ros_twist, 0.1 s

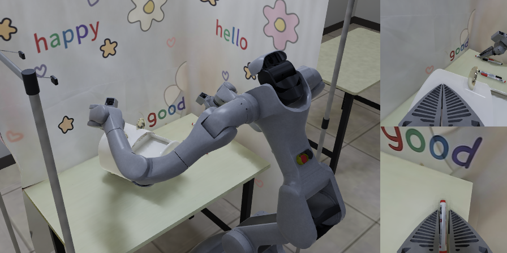R 666 -261 22, 55 5 -84, 30 -94 15, 21. L 620 242 251, 52 -55 -66, -73 -69 0, 0. Camera -794 1015 1332, 63 -53 -56, -64 -77 0

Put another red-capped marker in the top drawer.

right_twist: {linear: {x: 0.000, y: 0.000, z: 0.000}, angular: {x: 0.00, y: -0.01, z: -0.05}}
right_gripper: {position: 0.000}
left_twist: {linear: {x: 0.000, y: 0.000, z: 0.000}, angular: {x: 0.00, y: 0.00, z: 0.00}}
left_gripper: {position: 0.000}
